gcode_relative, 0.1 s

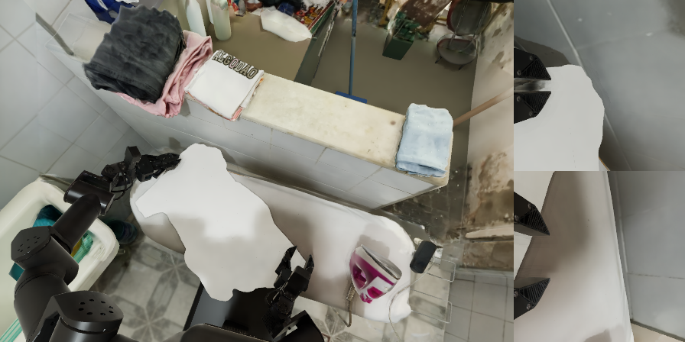R 293 -131 48, 75 -17 -64, -23 -97 0, 51. L 474 434 26, 66 -52 -54, -62 -78 0, 13. Camera 233 13 1012, 29 10 -95, 33 -94 0

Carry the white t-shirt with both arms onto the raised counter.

T1 G91 G1 X0.0 Y0.0 Z0.0 A0.0 B0.0 C0.0 S51.9
T2 G91 G1 X-4.7 Y4.3 Z0.7 A0.3 B-0.1 C4.1 S0.0
